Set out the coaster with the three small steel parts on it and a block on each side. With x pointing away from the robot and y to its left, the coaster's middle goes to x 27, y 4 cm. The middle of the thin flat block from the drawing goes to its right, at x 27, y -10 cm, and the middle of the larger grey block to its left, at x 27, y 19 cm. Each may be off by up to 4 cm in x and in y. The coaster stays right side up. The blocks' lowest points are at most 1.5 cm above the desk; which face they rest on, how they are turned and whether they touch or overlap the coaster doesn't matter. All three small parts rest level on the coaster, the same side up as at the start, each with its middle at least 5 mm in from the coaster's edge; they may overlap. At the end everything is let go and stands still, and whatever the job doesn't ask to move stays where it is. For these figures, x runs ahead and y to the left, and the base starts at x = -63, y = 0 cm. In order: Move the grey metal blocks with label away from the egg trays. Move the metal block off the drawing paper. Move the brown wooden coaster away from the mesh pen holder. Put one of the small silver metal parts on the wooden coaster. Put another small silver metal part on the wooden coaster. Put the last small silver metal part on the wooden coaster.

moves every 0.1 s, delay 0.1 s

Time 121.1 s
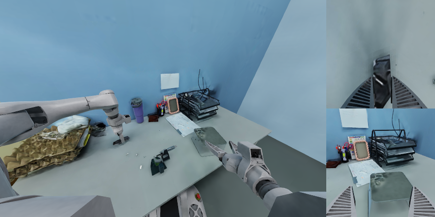C530 R576607334502536593600496500119e553565173 L423646368493599510564512424036e397530298 E500530

L507501501
L505500505
L506504500
L505506497
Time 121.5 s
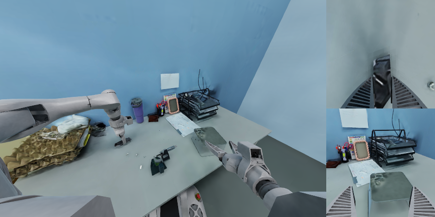C530 R576607334502536593600496500119e553565173 L425647368492599510564513424036e398529299 E500530

L504505498
L503505498
L502505498e503495503
L501506498e503493503
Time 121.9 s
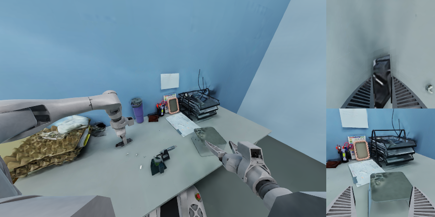C530 R576607334502536593600496500119e553565173 L427651365492599509564512424036e398529300 E500530

L501498507502500500519
L501498505501500500519
L501499502501500500514
hold
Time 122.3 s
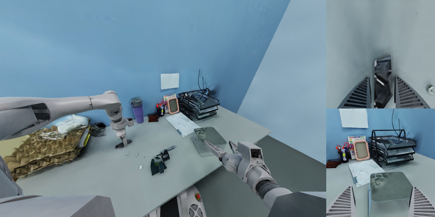C530 R576607334502536593600496500119e553565173 L427650367492599510564513424052e399527301 E500530

hold
hold
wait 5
L500493499
L500486498
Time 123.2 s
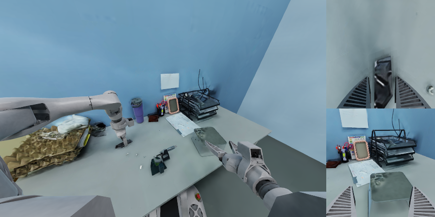C530 R576607334502536593600496500119e553565173 L427650367492599511564513424053e398527300 E500530

L496476490499497499500
L491469480498493498500
L486467483501491498491
L486470485502491498491
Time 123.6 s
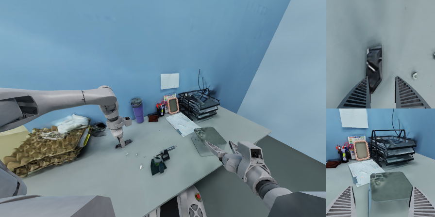C530 R576607334502536593600496500119e553565173 L425641357494600506570509429050e396518296 E500530

L485477478500491499495
L491483491501495499500
L491483493502495499493
L489485478500492498493
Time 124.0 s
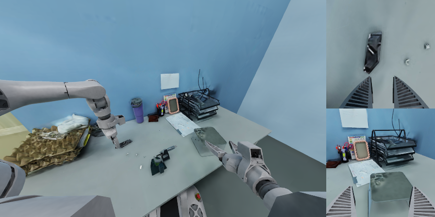C530 R576607334502536593600496500119e553565173 L421636348495600504577506436041e392510288 E500530

L488481476500491498500
L492483491501495499500e496483484
L494483496502495499494
L495484492502494498494
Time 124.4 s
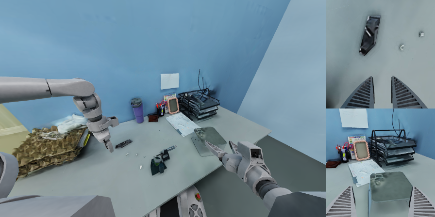C530 R576607334502536593600496500119e553565173 L418631339497600501583503444035e389506281 E500530

L493488488500495499500
L495488493501496499500
L495489496501497499500
L497491497
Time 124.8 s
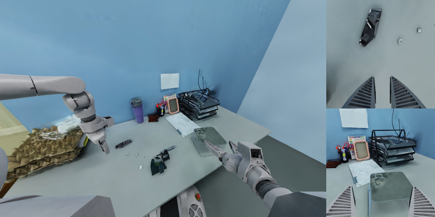C530 R576607334502536593600496500119e553565173 L415628333499600500586501449031e387503276 E500530

L497492499501498500500
L498494499
L497495499501498500500
L497495498
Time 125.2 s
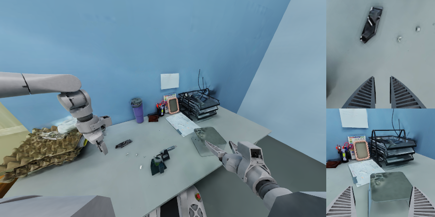C530 R576607334502536593600496500119e553565173 L414627331499600500587501451031e387501273 E500530

L498495498501498499500e502490495
L499495498e502489496
L500491508
L501494506
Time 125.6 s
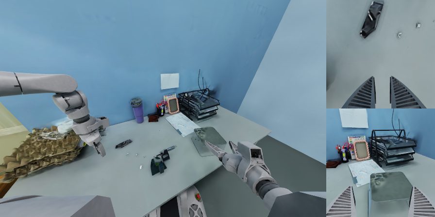C530 R576607334502536593600496500119e553565173 L413626329499600499588500453031e387499271 E500530

L500498503
L500499502
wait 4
R496501506499499499500
R492502513
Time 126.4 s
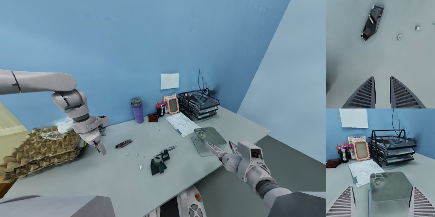C530 R576607334502537593600496500119e554567174 L414625330500600500588501453031e387499271 E500530

R486501523499497498491
R483501530499495496491
R483499531499495496500
R482499531499496497493
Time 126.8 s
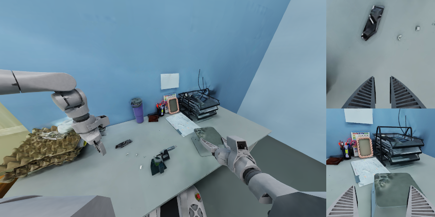C530 R570609344498540592600492505109e559582184 L414625330500600501588501453031e387499271 E500530

R482500533499496496493
R482500534499496496500
R489499523499497497500
R489499523499497497493
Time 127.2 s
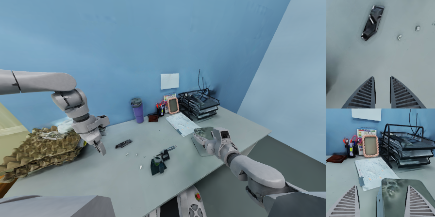C530 R563610355496542591599487510102e564596201 L414625330500600501588501453031e387499271 E500530

R484502528498496497493
R483501533499496496500
R490498523500498497500
R490500522499498497492
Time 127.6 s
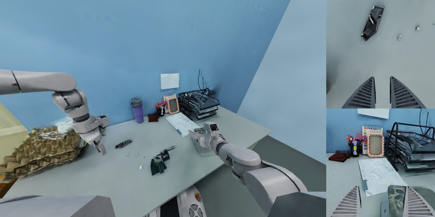C530 R557611365493544589597484515094e566604217 L414625330500600501588501453031e387499271 E500530

R485503527498496497492
R484502533498496496500
R489499522499497497500
R490499522499496496495
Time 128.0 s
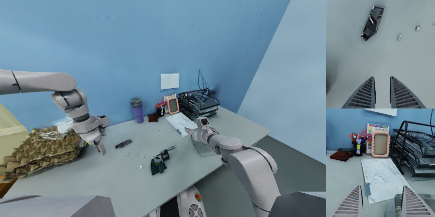C530 R551613374491547588596481520086e567608231 L414625330500600501588501453031e387499271 E500530

R485505527497494495495
R487503525497495495500
R491502518496493493500
R493507513496489491500
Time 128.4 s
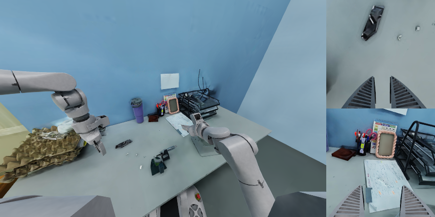C530 R546615383487551585593475528081e570609244 L414625330500600501588501453031e387499271 E500530

R497504507495493493500
R499503505493494492500e464500521
R492508503490489490500e477498531
R490510504489485487500e502494542
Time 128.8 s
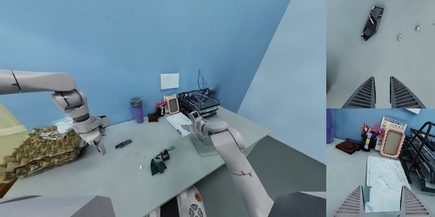C530 R546617386484556581586468539081e571609252 L414625330500600501588501453031e387499271 E500530

R490510506489483485500e524490549
R494508508490483484500e537485551
R503503512493486486500
R504503511494488488500
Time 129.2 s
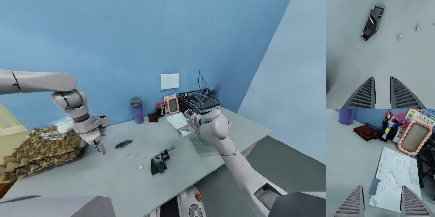C530 R542622387479572566567461563081e579604269 L414625330500600501588501453031e387499271 E500530

R501505509494487488500
R501504509494487487500
R504502511494487487500e534464540
R506500513494488487500
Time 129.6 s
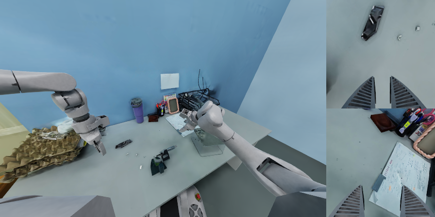C530 R539627388479582553545460580081e591594284 L414625330500600501588501453031e387499271 E500530

R506499514495488487500
R503499513495487488500
R502500513495487488500
R501500512495487488500
